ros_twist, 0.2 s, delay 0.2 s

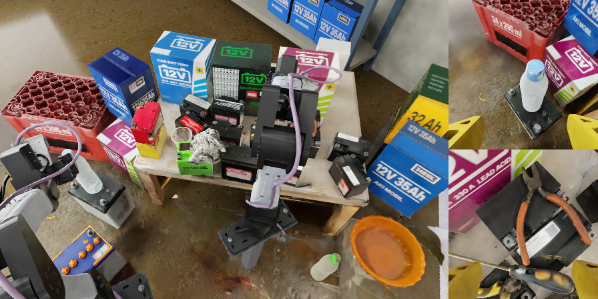R 233 -480 169, 13 -55 -83, -97 -24 1, 70. L 376 221 188, 80 -1 -60, -2 -100 0, 64. Camera -204 2 850, 51 -27 -82, -47 -88 0

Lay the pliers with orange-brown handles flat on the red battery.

right_twist: {linear: {x: 0.019, y: -0.040, z: -0.079}, angular: {x: 0.01, y: 0.01, z: 0.00}}
right_gripper: {position: 0.038}
left_twist: {linear: {x: 0.000, y: 0.000, z: 0.000}, angular: {x: 0.00, y: 0.00, z: 0.00}}
left_gripper: {position: 0.065}
